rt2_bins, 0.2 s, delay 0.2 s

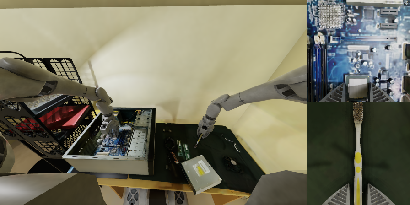R 349 -395 19, 6 -5 -100, 68 73 0, 24. L 342 352 38, 0 6 -100, 4 100 6, 35. Base. Camera -116 23 676, 84 -1 -55, -1 -100 0

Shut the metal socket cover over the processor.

0 126 128 139 128 129 128 199 127 128 133 128 129 128 187 128 128 128
